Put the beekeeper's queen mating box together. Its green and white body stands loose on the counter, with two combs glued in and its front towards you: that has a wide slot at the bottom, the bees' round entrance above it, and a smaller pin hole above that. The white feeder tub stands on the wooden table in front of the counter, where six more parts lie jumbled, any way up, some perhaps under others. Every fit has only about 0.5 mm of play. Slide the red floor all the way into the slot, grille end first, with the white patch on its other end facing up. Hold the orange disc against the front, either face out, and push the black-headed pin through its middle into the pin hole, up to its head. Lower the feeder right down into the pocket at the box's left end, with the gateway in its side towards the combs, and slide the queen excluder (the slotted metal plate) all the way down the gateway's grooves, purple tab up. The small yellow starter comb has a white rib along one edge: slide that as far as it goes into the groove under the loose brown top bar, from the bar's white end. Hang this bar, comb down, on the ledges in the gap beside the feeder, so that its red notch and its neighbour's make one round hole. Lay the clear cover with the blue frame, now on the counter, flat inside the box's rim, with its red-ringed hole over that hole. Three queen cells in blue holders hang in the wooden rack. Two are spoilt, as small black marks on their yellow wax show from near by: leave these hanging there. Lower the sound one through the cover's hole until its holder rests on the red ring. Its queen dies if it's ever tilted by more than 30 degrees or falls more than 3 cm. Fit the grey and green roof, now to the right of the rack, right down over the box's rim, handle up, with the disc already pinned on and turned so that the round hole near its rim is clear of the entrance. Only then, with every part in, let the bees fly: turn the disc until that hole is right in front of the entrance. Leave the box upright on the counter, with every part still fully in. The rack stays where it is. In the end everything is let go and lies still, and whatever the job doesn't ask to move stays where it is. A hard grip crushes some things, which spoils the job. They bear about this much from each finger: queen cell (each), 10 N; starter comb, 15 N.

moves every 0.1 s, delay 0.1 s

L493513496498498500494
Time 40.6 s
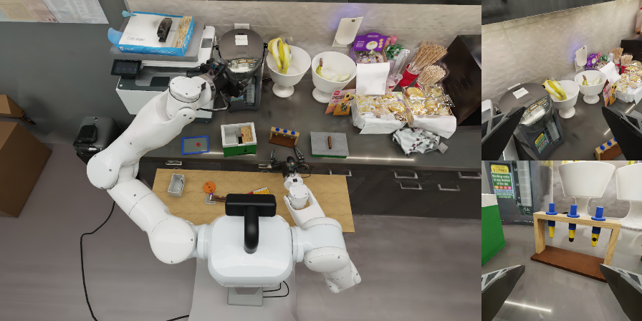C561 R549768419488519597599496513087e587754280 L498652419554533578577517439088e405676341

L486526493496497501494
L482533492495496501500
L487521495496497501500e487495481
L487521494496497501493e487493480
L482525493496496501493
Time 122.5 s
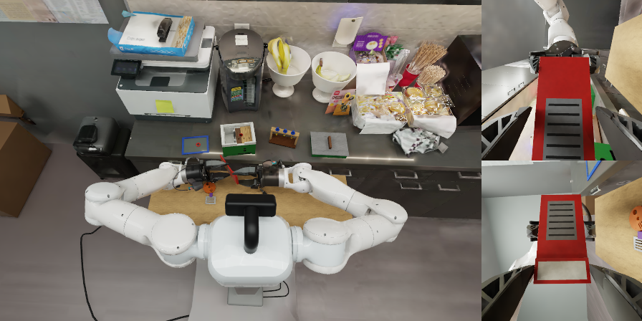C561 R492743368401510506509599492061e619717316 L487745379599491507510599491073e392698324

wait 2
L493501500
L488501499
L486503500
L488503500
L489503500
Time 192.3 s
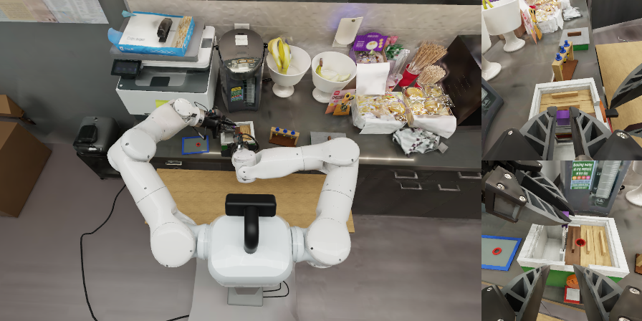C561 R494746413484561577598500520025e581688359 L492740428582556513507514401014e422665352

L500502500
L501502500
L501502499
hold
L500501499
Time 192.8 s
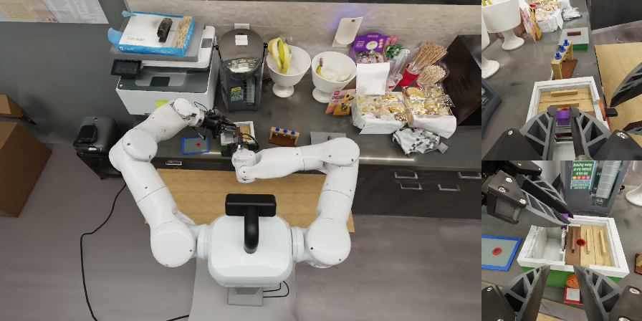C561 R494746413484561577598500520025e581688359 L492741428582556512507512401014e422666352

hold
L500501499
L500501498
L500501499499500500490
L500502500497501500490
L500502501496501500490
L500503501496500500490
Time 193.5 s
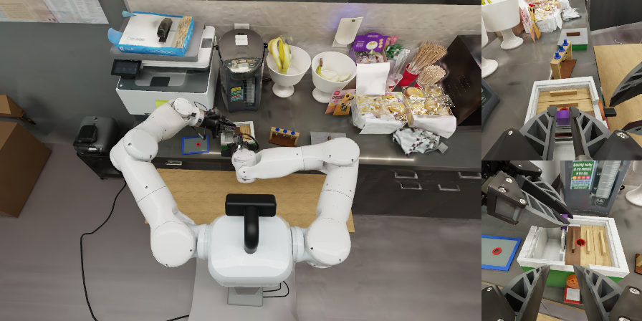C561 R494746413484561577598500520025e581688359 L492742428582556510506509401014e422667353

L500503501496500500490
L500503501496500500490
L500503501496500500490
L500503501496500500490
L501502500
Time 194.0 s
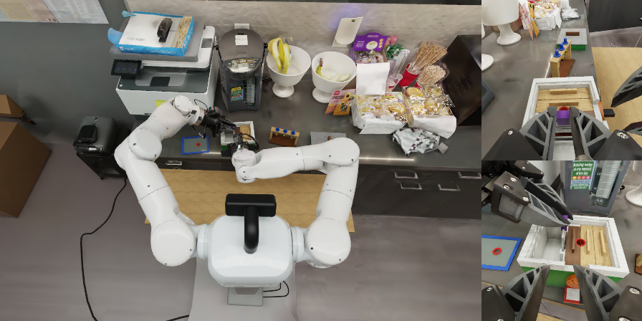C561 R494746413484561577598500520025e581688359 L492743429582556506507502400014e424670355

hold
hold
hold
L500506500
L500511500
L500514500
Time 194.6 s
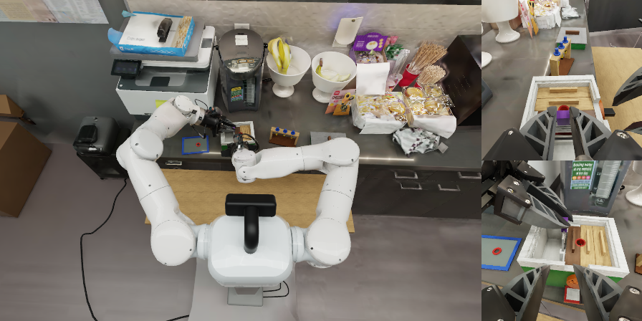C561 R494746413484561577598500520025e581688359 L492745429582556506506501400014e425671355

L500514500
L500510500
L499509500
L499509500
L499510500
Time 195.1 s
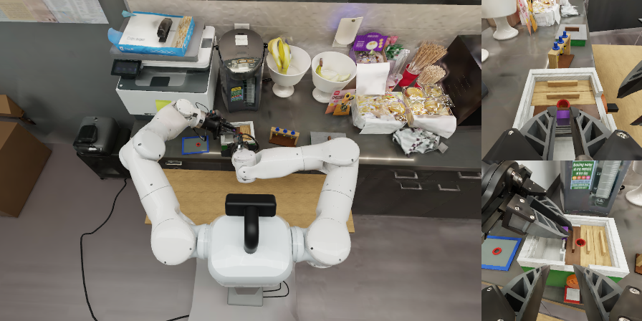C561 R494746413484561577598500520025e581688359 L492749429583556506506501400014e426673356

L499508500
L499509500
L499510500
L499507500
L499503500
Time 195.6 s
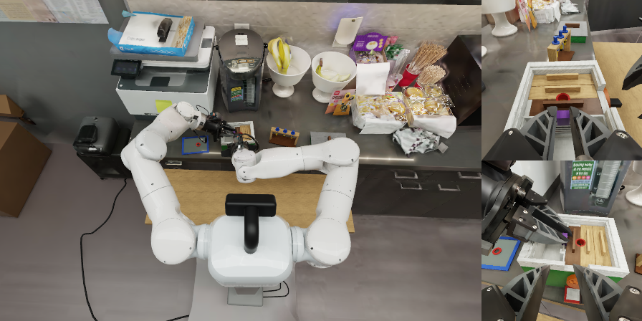C561 R494746413484561577598500520025e581688359 L492752429583556506506501400014e426675357

hold
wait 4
L499501501500500500514
L500501501500500500513
L500501500500500500510
hold
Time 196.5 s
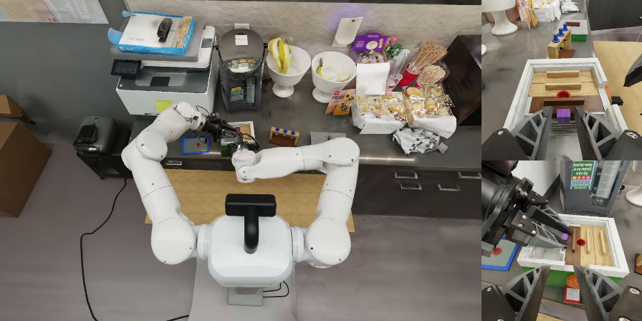C561 R494746413484561577598500520025e581688359 L492753429582556506506501400025e426676357

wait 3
L495490500
L490481499
L487476500
L487476499
L492486500
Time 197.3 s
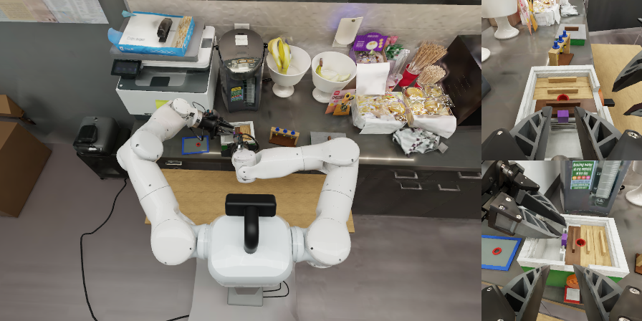C561 R494746413484561577598500520025e581688359 L488745428582556505506501400025e424672355

L497495501
hold
hold
L485495497499500505507
L472489494498500511507
L477487497499500509500
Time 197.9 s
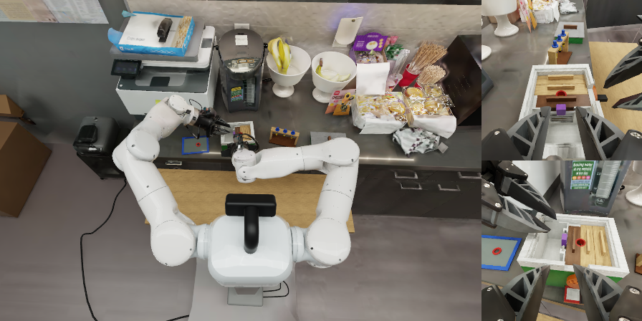C561 R494746413484561577598500520025e581688359 L484743427579561505506500400030e423669354

L476494496498500510507
L468502493497500514507
L477499496499500510500
L479505496499500511507
L472514494497500515506
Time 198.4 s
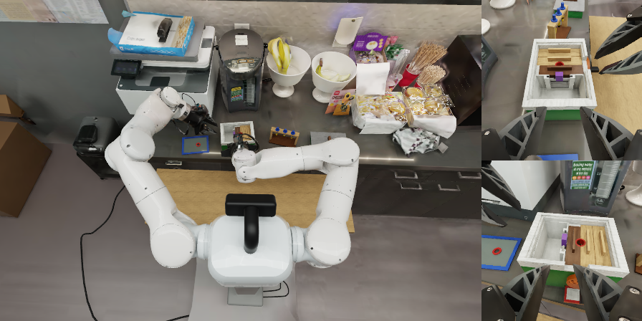C561 R494746413484561577598500520025e581688359 L470742425566575503507498400039e422662350

L480510496498500510500
L482513497499500510506
L476521497499500514506
L482518497499500511500
L484519497499500510500
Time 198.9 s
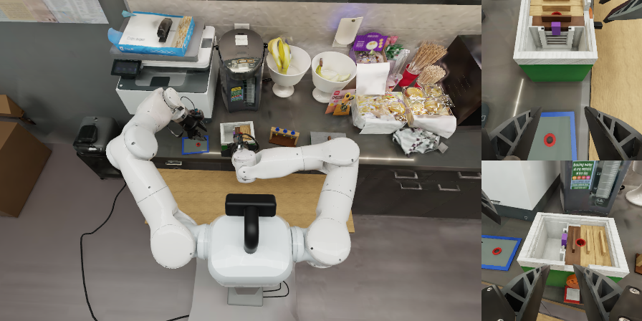C561 R494746413484561577598500520025e581688359 L457751423546589501508497400049e425660351

L482524497498500512500
L483524496498500511500
L491514498499500506500e500504502
L493512498499499505500e498504501
L494513499500499504500
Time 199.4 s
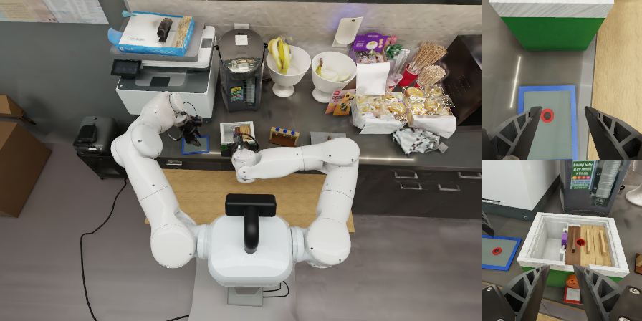C561 R494746413484561577598500520025e581688359 L450759423532595499509496400049e427660353

L494514498500500504500
L495511498499500504500
L496509498499500504500
L496508499500500503500
L497507499500500503500
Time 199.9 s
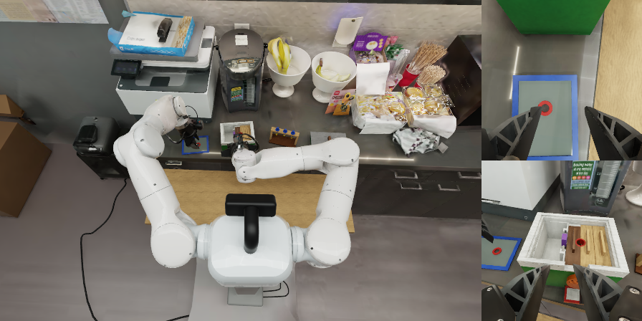C561 R494746413484561577598500520025e581688359 L447765422525597499510497401049e428662354

L497508499
L497507499500500503500
L497505500
L500502500
hold
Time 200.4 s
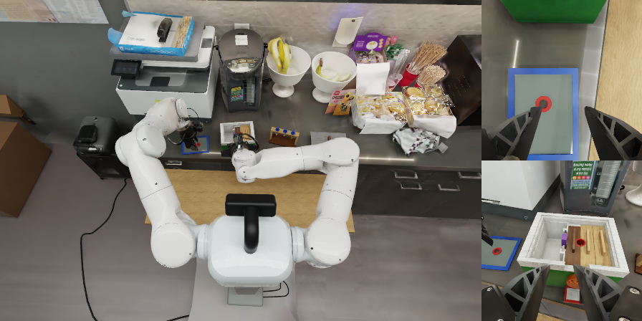C561 R494746413484561577598500520025e581688359 L446767422522598499510497401049e429663354

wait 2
L501507500
L502512500
L503512499
L503509500
L503507501
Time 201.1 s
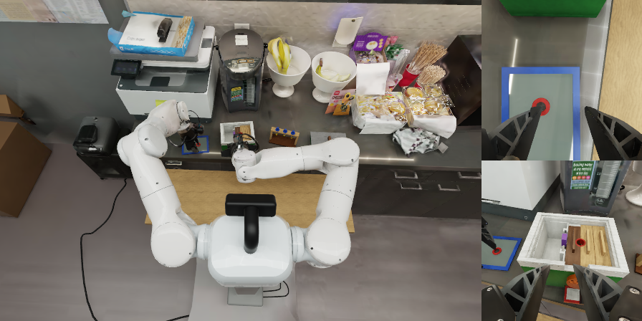C561 R494746413484561577598500520025e581688359 L446772421521598499510497401049e429665355

L503506501
L502506501
L502506501
L502506500
L502503500
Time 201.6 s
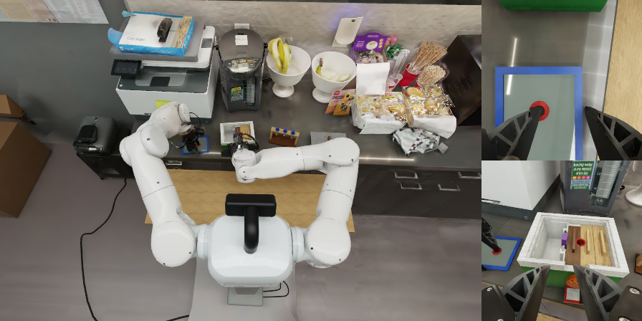C561 R494746413484561577598500520025e581688359 L447775422521598499510497401049e430666356

L502501500
hold
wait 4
L500501500
L500502500
L501503500
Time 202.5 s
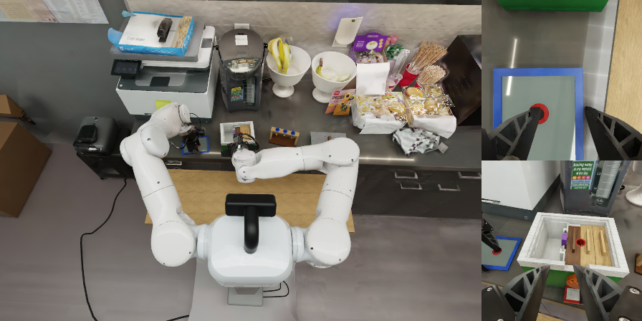C561 R494746413484561577598500520025e581688359 L447776422521598499510497401049e430667356

L501503501
L500502500500501500460
L499502499500501500460
L499501498500500500460
L499501498500500500460
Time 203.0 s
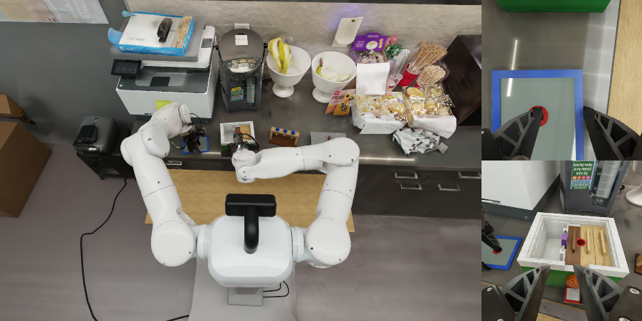C561 R494746413484561577598500520025e581688359 L448776422522598500509498400044e430667357

L499501498500500501460
L499501499
L499501499
L499501499
L499501499
L499501499
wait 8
R510495505501502501500 L499486499
R521490511501503501500 L499471499
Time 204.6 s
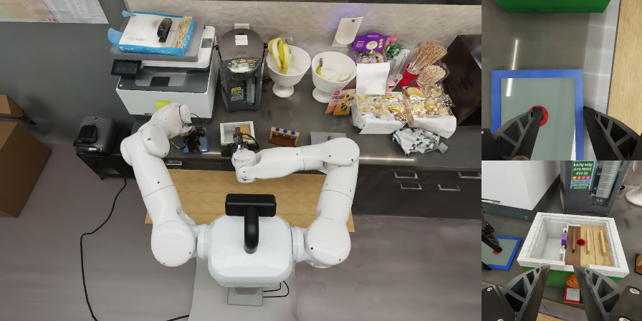C561 R495746413485561577598500520025e583687359 L447775421520598499509497400044e430666356

R517490509 L501473504
R516491509501503501500 L503472505
R521491510501504501500e514489493 L504467502499499499490
R523491511501504501500e515488493 L505464506
R526493512501503500495 L510465506
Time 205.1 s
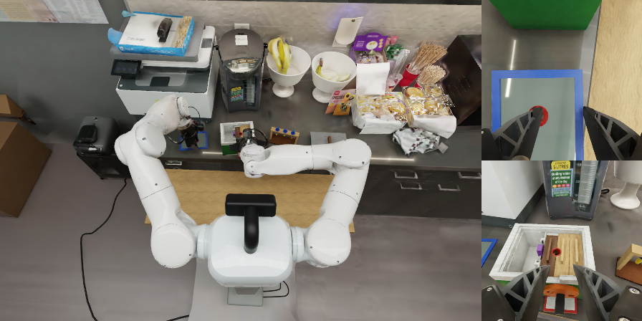C561 R505742418488560579599501514025e589685356 L447763420520598497510495401044e430659353

R531496513501503500495 L515463504501500500490
R533496514501504500500 L517462503
R533499513501504500500 L523465503500500500490
R534502513501503500500 L528469502
R534504512501503500500 L530470502
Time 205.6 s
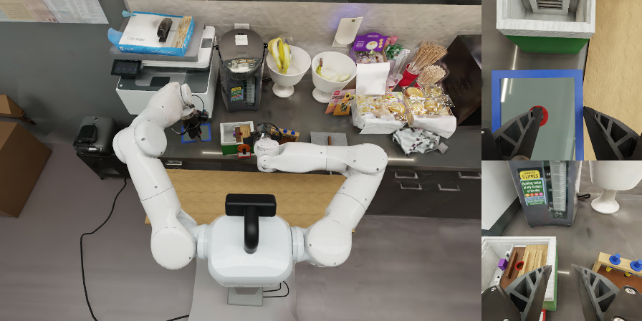C561 R520740424492559581600501509021e599683350 L455747420519598496511494401044e433652350

R534507511 L532476500500501500490
R533511510501502500500 L536482499
R533514509 L538485500500502500490
R528516507500502499500 L539489499e513498503
R524516506e511512490 L540494499500502500490e513501504
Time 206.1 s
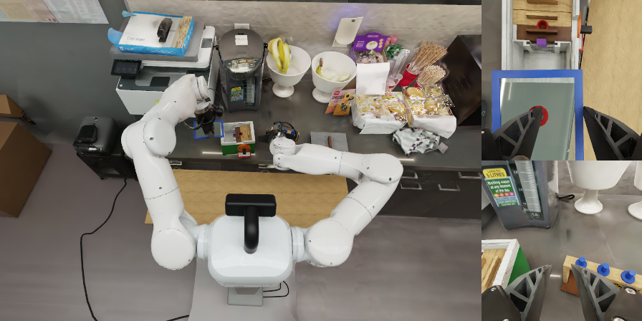C561 R536745429495557582600501506021e608685342 L470739419518598495510493401044e441648350

R521516504e510512490 L540497497
R513509502 L538500497500502500490
R505503501 L534502498
L529503499500502499490
L524501500
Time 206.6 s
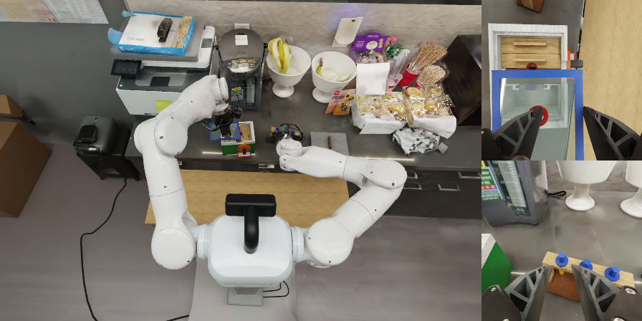C561 R543749431496557582600500505021e612688339 L487740416517598493508491401044e448648352

L517500501
L513501502
L511503504
L511503503
L510502503
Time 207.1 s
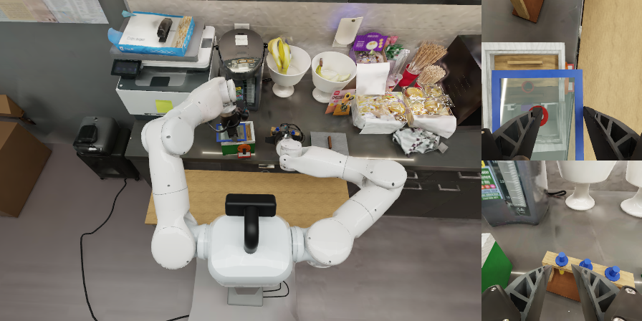C561 R543749431496557582600500505021e612688339 L493742416517598492507491401044e451650354

L509502503
L509502503
L509501503
L508500503
L506499503
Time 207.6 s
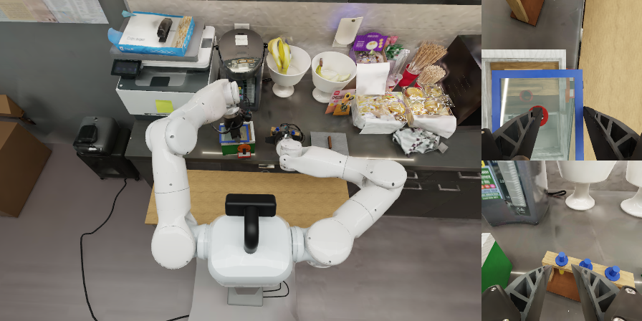C561 R543749431496557582600500505021e612688339 L496745417517598492507491401044e453652355

L504497503
L503496503
L503496502
L503497502
L503497502
L503497501
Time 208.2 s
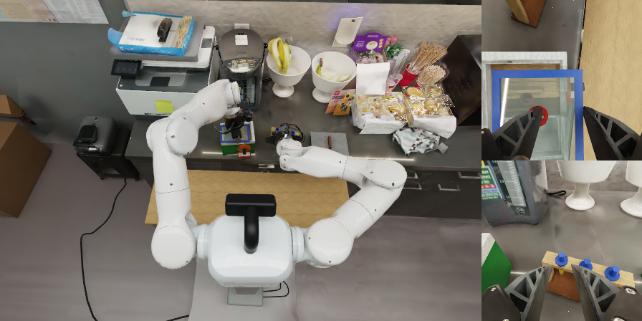C561 R543749431496557582600500505021e612688339 L497745417518598493507491401044e454652355

L502498501
hold
hold
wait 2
L502504506
L504507511
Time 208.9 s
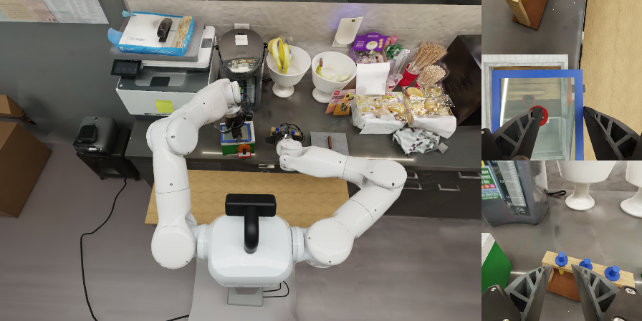C561 R543749431496557582600500505021e612688339 L498744418518598493507492401044e454652355

L503507508
L501507505
L500508504500499501490
L499509502
L499507501
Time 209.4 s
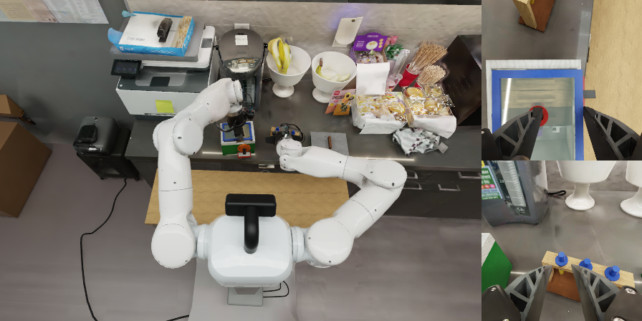C561 R543749431496557582600500505021e612688339 L499747421518598493508492401044e456656358

L499504501
L500502501
hold
L500501500
L501501501
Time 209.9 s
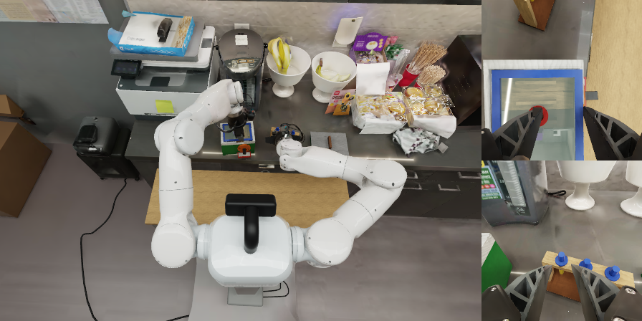C561 R543749431496557582600500505021e612688339 L500748421518598493508492401044e457657358

hold
L501500501
hold
L501501500500500499490
L501502500501500497490
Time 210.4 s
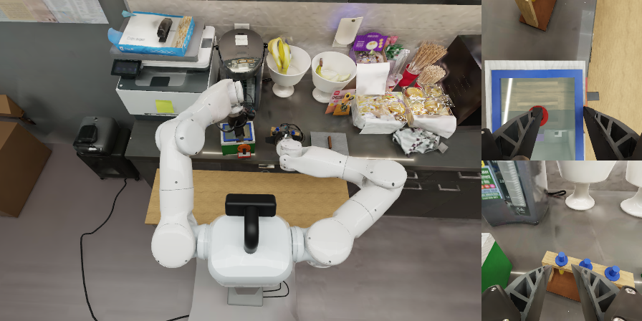C561 R543749431496557582600500505021e612688339 L500749422518598494508492401044e457658358

L501502500501500496490
L501501500500500497490
hold
hold
L501499501
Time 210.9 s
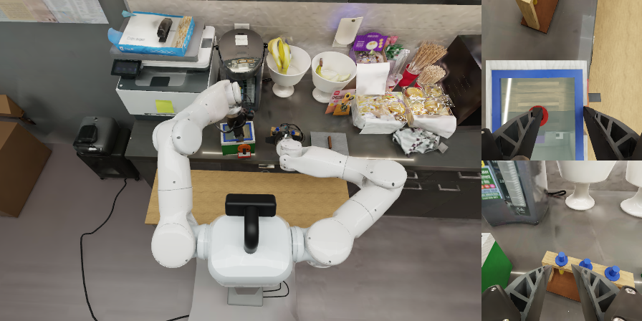C561 R543749431496557582600500505021e612688339 L500749422521598494508493401044e455658358

L501499501
L501501502501500500490
L500502501503500500490
L500502501504500500490
L499502499503501500490
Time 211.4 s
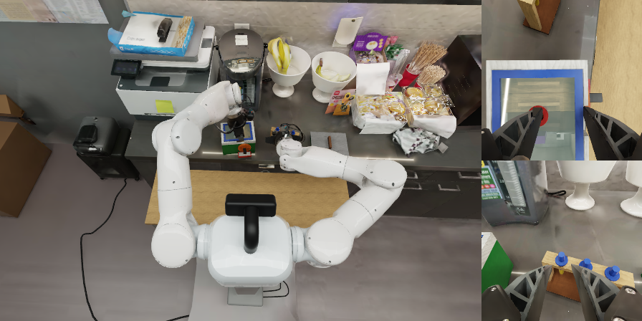C561 R543749431496557582600500505021e612688339 L500750423521598497508495400044e455657358

hold
hold
hold
hold
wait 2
L500501500500500500514
